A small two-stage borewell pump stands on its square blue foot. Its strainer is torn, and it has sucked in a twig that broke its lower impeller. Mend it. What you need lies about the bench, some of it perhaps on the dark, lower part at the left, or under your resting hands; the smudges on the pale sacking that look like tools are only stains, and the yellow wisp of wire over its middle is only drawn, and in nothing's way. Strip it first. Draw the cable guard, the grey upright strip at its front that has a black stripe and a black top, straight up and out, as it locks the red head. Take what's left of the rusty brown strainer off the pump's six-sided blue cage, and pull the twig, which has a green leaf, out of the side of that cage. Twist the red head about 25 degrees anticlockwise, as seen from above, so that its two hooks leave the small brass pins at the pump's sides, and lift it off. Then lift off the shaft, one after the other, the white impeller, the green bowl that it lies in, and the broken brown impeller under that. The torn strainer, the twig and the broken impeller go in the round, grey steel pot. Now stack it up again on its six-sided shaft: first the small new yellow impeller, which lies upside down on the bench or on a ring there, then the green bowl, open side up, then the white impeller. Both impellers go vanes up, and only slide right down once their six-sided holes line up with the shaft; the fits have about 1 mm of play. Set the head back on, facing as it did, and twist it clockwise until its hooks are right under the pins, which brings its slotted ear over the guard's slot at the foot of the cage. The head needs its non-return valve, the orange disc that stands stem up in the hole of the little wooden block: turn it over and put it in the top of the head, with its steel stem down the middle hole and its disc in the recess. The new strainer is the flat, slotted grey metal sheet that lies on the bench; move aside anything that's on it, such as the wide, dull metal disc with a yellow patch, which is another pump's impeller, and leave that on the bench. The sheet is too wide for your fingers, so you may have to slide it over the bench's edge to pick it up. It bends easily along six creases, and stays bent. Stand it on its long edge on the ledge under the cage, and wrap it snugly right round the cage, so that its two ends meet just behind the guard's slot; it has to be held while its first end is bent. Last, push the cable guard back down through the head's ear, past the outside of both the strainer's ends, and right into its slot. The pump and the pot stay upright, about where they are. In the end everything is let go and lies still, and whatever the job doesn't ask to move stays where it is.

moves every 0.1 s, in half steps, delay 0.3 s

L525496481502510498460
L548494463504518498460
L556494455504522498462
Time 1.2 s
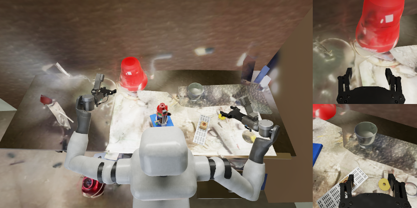C559 R603730376464557574590499544072e611736266 L416734421519559578597500477073e388726296

L533498472502514498481e472464471
L531498472502512500492e468456472
L542498460502518502500
L557498451502524498500
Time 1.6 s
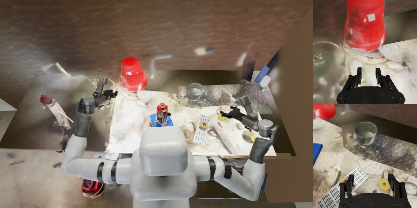C559 R603730376464557574590499544072e611736266 L425733415530557577594498465028e386724291

L533500472500514498500
L533498472502512498500
L548494461504518498500e485470477
L558494453504524498500e485466475
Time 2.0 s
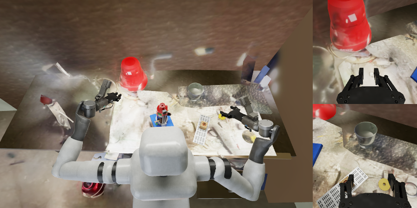C559 R603730376464557574590499544072e611736266 L434732407540555574589498454023e381717285

L530502470500514500500
L531500472500512500500
L548494461504518498500
L558492453504524498500
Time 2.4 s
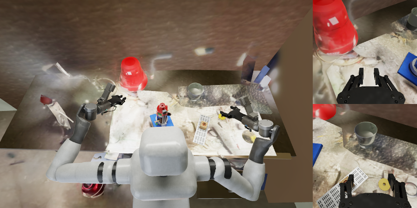C559 R603730376464557574590499544072e611736266 L443730400550552569582497443023e379713282

L533500472502514500500
L531498474502512500500
L548494461504518498500
L558492455504522498500
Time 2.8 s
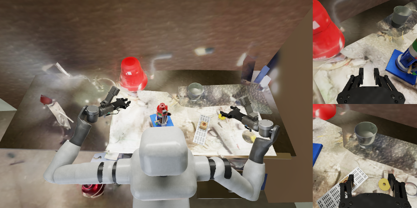C559 R603730376464557574590499544072e611736266 L452729393559550563574497433023e378711280

L533498472502514498500
L533496472502514498500
L546494461504520498500
L558494453504522498500
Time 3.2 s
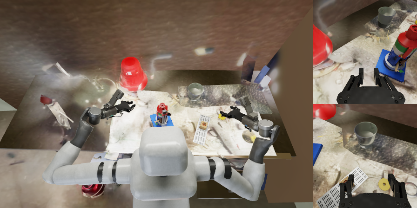C559 R603730376464557574590499544072e611736266 L461728386567548557566497425023e378710279

L535496474502512500500
L537494472502514498500
L548492461504520496500
L554492457504522496500
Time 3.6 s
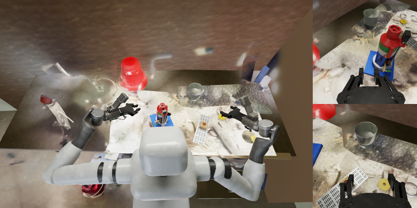C559 R603730376464557574590499544072e611736266 L470727379574546549556498417023e378710279

L535494474502514498500
L529494478504510500500
L529494478504512500500
L529494476502512498500
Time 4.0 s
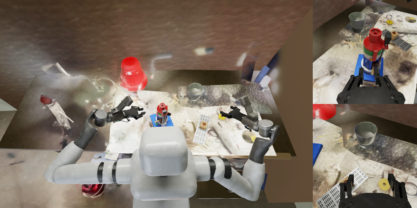C559 R603730376464557574590499544072e611736266 L478726372580544541546498411023e378712280

L523494485502508498500
L519496485502508498500
L515498487502506500500
L512498491502504500500
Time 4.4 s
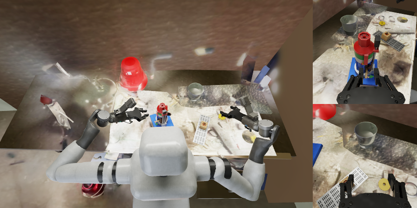C559 R603730376464557574590499544072e611736266 L483725368583542535539499408023e379713282

L512498491500504500500
L512498491500506500500
L513496489502506498500
L508498496
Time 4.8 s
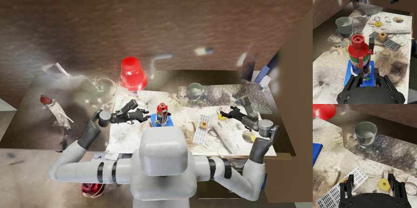C559 R603730376464557574590499544072e611736266 L487725365585541532535500406023e380715283

hold
hold
hold
hold
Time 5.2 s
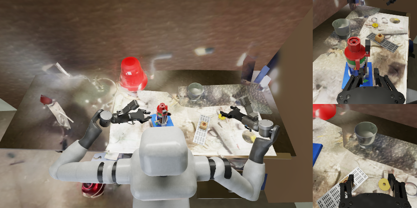C559 R603730376464557574590499544072e611736266 L489724364586541530532500405023e380716284

L514502505505500488500
L529506510509500473500
L533514510508500468500
L533514510508498468500
L535514510506498468500
L535514510506500468500
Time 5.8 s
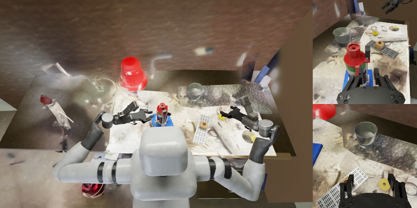C559 R603730376464557574590499544072e611736266 L492724365590531531532502405023e382719283

L535514512508500468500
L533512512508500468500
L520510507503500480500
L516508507501498490500
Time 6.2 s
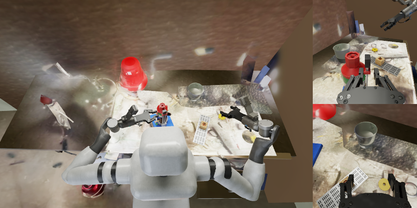C559 R603730376464557574590499544072e611736266 L499725367594506533533502405023e389731280

L518502507504500492500
L520502507502500492500
L512500507
L508500506
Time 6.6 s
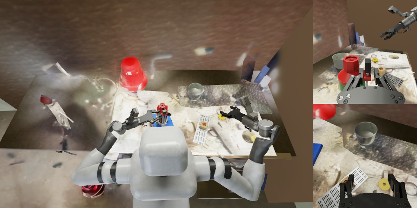C559 R603730376464557574590499544072e611736266 L505727369594489533533501406023e396740280

L510500507
L514500507
L514498507
L510498507
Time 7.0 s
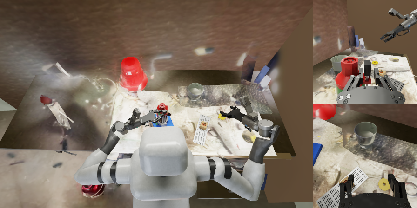C559 R603730376464557574590499544072e611736266 L507727370594486533533500406023e399742282

L504500506500500500477
L500500504500500500477
L500500500500500500486
L500500500500500500486
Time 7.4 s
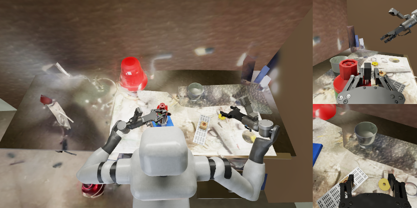C559 R603730376464557574590499544072e611736266 L510727371594486533533500406019e401744283

L500500500500500500486
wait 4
L500482502
L500462502
L498424500
L498402502
L498386500
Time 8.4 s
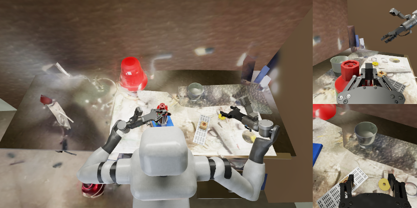C559 R603730376464557574590499544072e611736266 L510726371594487533533500406015e401743284

L498382500
L498378500
L500376500
L494376502504500506490
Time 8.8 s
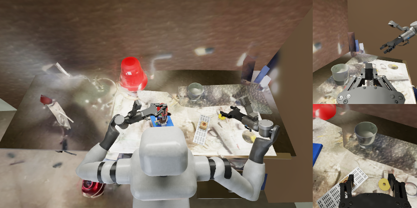C559 R603730376464557574590499544072e611736266 L510707371594487533533498406015e400741290

L486378505503502512490
L471382518501502522490
L458388530500504532490
L444420539502502530490
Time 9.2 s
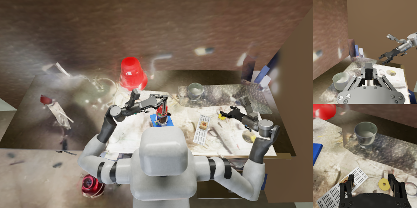C559 R603730376464557574590499544072e611736266 L510687372594489532532498405015e400738300

L438454543501500524490
L436480548497500522490
L460486530499500512490e470438498
L459496528499500512490e470440492
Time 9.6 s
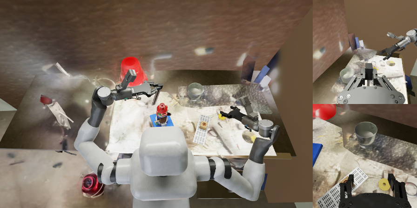C559 R603730376464557574590499544072e611736266 L502668376596508529528503404015e398721319

L448512535497502520490
L436508548497500524490
L462500530499500514490
L469516524497500514490
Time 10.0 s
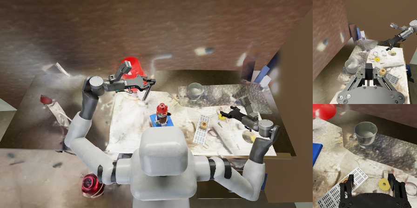C559 R603730376464557574590499544072e611736266 L492668383594522526526504403015e392706320

L463544524495502522490
L457550528495502524490
L469556520497502522490e489464491
L479562515497502520490e489472489
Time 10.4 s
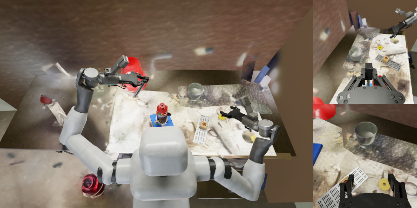C559 R603730376464557574590499544072e611736266 L483672389590536524524505403015e390698320

L481568511495502520490
L488542509497500512490
L490542507497502512490
L486558507497502518490
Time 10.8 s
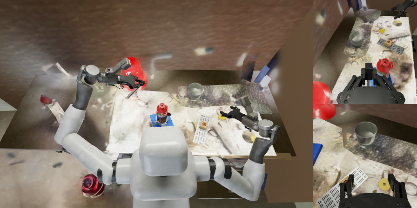C559 R603730376464557574590499544072e611736266 L478684393585549521521506402015e388692319

L486570509497502520490e498480498
L492542504499502512490e496476496
L486542507497500514490
L485556511497502518490
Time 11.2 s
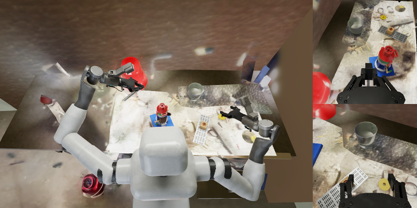C559 R603730376464557574590499544072e611736266 L475695395578559519519506402015e388691319

L486568509497504520490
L492542504497502512490
L492542504497502512490e502480504
L488558509497502516490e504476506
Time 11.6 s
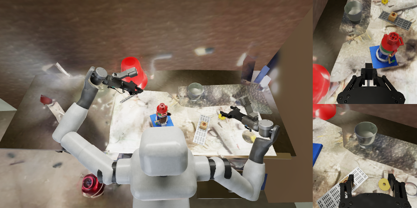C559 R603730376464557574590499544072e611736266 L473707396571569516516506402015e388688319

L485570511497502520490
L490544509499502514490
L492542506497502512490
L488556509497502518490
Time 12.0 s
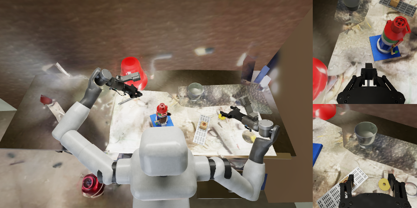C559 R603730376464557574590499544072e611736266 L470721397562578513513505401015e390686321

L486570509495504520490e515484517
L492544504497502512490e511478509
L488542507499500514490
L486556509499502518490
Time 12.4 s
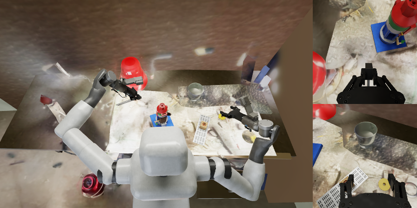C559 R603730376464557574590499544072e611736266 L468732399552585510511505401015e392685324

L486570509495504520490
L492546506497502512490
L492546504497502512490e517486515
L486560509497502518490e525486521
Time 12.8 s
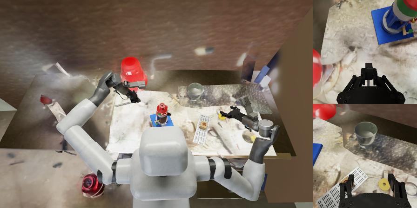C559 R603730376464557574590499544072e611736266 L465743400542591508509504400015e395683327

L483570511497502522490
L490542509499502512490
L492546504497502512490
L486560509497502518490
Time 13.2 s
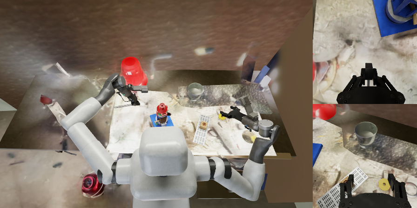C559 R603730376464557574590499544072e611736266 L463755401531595504507502400015e399682331

L488568507495502518490e540498528
L492546506497502512490e531492520
L490534507499502510490
L494532506
